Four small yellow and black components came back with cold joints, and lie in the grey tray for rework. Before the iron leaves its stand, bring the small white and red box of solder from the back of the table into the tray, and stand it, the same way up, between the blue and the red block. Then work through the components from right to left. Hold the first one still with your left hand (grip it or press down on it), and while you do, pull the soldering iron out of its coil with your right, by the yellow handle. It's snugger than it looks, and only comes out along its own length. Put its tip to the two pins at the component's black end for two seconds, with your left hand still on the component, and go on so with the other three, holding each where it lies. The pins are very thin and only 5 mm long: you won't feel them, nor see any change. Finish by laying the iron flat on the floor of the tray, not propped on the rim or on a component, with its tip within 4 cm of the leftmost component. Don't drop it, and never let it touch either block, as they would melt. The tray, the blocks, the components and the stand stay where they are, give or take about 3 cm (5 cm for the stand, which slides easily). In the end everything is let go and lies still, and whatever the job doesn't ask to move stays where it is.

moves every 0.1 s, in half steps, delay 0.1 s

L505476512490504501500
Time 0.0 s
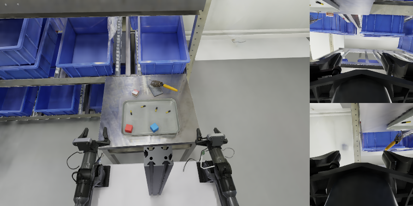C557 R572709344492527596400495493079 L426699340497510600400505497079

L511454527480506505500
L519424557472510509500
L528396582469516510500
L531406592473516511500
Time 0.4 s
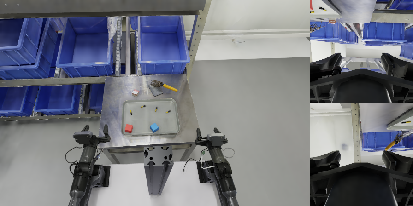C557 R572709344492527596400495493079 L427698343499522597400504498079

L531428592475516511500
L532446588480514509500
L523456561488510505500
L527462561490510503500
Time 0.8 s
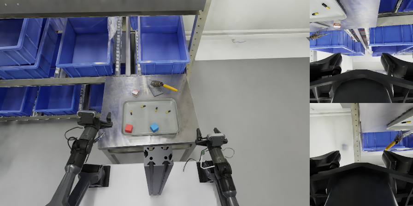C557 R572709344492527596400495493079 L432688358506541591400497507079

L531468570488512503500
L536468584486514503500
L529466562494510502500
L531474562494510502495
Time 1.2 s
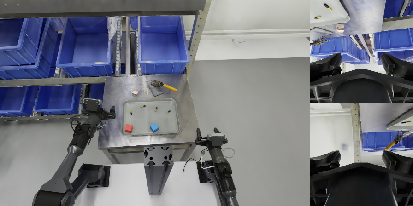C557 R572709344492527596400495493079 L436689369510553585401496514079

L535478566494510502495
L540482580490512503500
L531476560496510502500
L533480556496510500500
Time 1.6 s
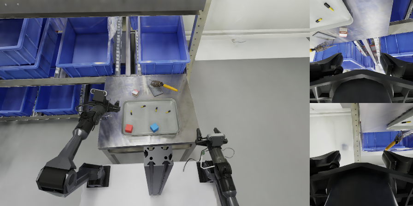C557 R572709344492527596400495493079 L441692379512561578402495519075

L537486560496512500500
L545492570494514500500
L535482552498510500500
L538484548498510500500
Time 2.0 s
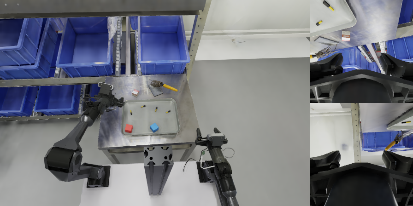C557 R572709344492527596400495493079 L446697389516567572404495526075

L539488552496510500500
L545496562494512500500
L536484544498510498500
L538486540500510498500
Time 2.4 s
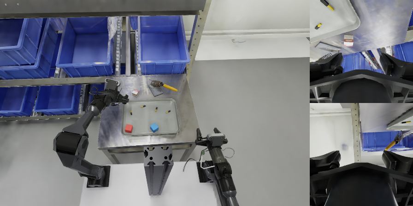C557 R572709344492527596400495493079 L451704397518573566405495531075

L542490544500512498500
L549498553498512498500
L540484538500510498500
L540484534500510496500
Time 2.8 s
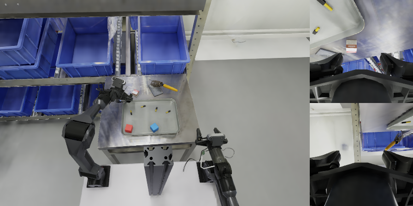C557 R572709344492527596400495493079 L456713404520578560407496536075

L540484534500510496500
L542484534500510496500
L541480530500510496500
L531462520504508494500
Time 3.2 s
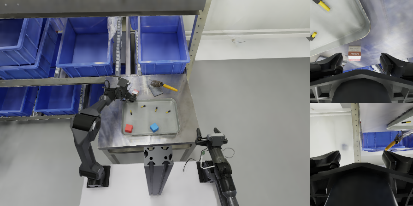C557 R572709344492527596400495493079 L460720409521581555408497540075

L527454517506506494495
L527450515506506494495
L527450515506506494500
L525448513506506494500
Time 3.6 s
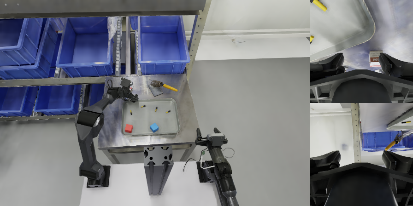C557 R572709344492527596400495493079 L463726412522583551410498543071

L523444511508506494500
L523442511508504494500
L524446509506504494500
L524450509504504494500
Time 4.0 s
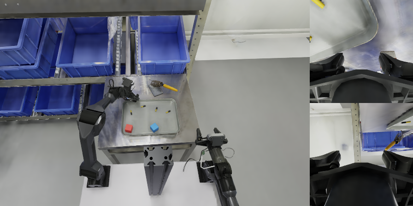C557 R572709344492527596400495493079 L464728413523584550410498544071

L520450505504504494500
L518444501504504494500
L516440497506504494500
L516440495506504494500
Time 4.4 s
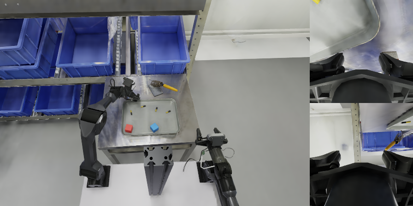C557 R572709344492527596400495493079 L465729415523584550410498544071

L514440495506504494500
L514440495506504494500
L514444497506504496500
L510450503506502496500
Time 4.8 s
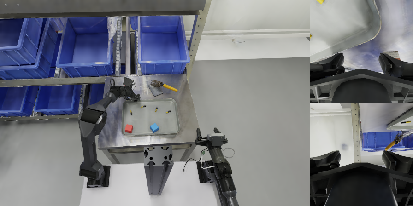C557 R572709344492527596400495493079 L466728414524584549411499546071

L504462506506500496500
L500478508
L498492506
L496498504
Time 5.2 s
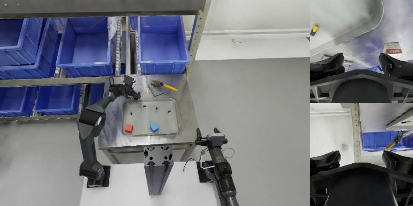C557 R572709344492527596400495493079 L467723414526582550411500546071

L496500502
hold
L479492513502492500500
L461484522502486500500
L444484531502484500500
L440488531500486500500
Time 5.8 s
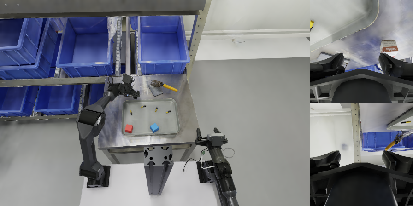C557 R572709344492527596400495493079 L465721416525582552410500543071

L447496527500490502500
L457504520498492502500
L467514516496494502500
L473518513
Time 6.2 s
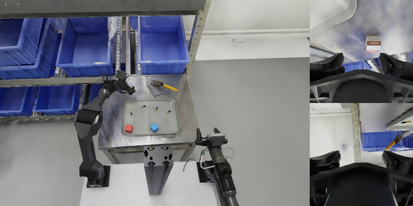C557 R572709344492527596400495493079 L457717420522581555407500538071

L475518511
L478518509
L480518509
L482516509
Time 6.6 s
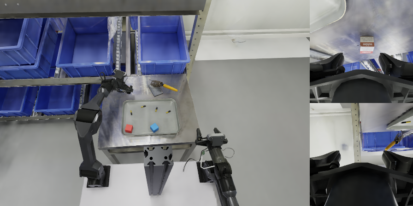C557 R572709344492527596400495493079 L454718422521581554407499537071

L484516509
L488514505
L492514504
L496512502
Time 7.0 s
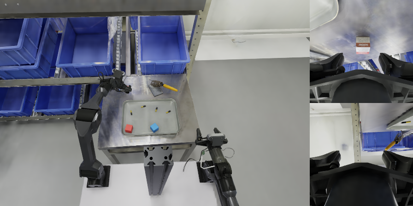C557 R572709344492527596400495493079 L452719423521581554407499537071

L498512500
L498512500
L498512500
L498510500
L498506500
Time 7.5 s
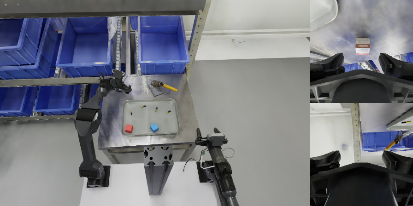C557 R572709344492527596400495493079 L451720423521582554407499537071

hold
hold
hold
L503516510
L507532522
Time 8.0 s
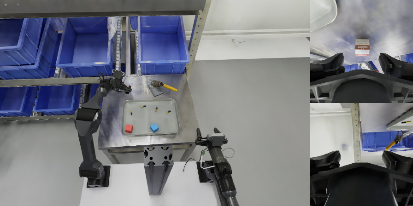C557 R572709344492527596400495493079 L451720424521582553407500537071

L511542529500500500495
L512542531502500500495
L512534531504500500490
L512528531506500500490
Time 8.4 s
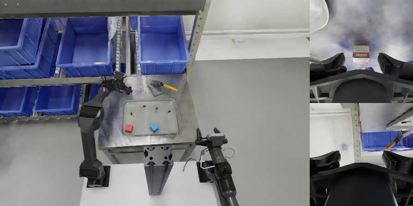C557 R572709344492527596400495493079 L452728427520583552407500536065

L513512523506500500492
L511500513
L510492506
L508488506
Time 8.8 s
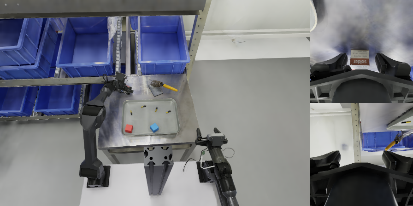C557 R572709344492527596400495493079 L452732429520583552407500536056

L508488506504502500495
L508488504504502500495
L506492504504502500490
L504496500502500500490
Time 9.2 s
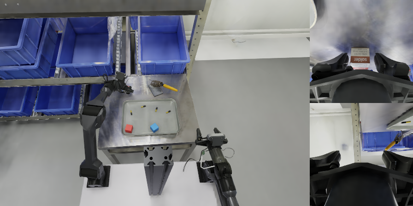C557 R572709344492527596400495493079 L453732430520582553407500536050

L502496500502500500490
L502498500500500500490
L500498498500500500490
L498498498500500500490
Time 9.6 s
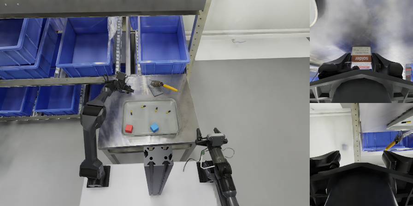C557 R572709344492527596400495493079 L453731430520582554407500536035

L498498498500500500490
L498498498500500500490
L498498498500500500490
L498500498500500500495
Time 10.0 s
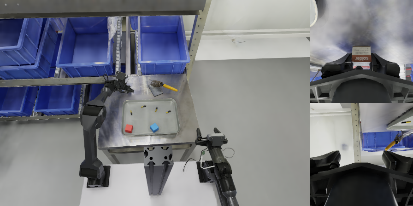C557 R572709344492527596400495493079 L453731430520582554407500536029

L500500500500500500495
L498472500500500500495
L500446498500500500505
L505420484500498500500
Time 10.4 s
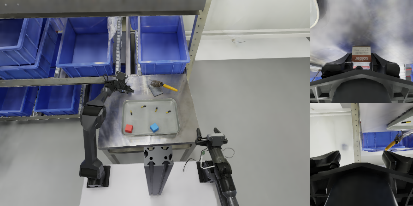C557 R572709344492527596400495493079 L453731430520582553407500536029

L511400473
L522422451502494500500
L531454431500490500500
L532486426498490500500
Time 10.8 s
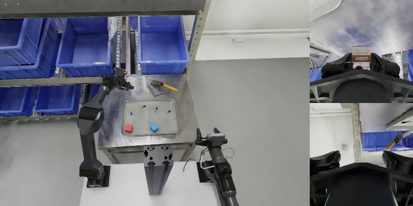C557 R572709344492527596400495493079 L455717425520582554406500534029

L532502426500490500500
L532504429502490500500
L531504431502488500500
L533504432502488500500
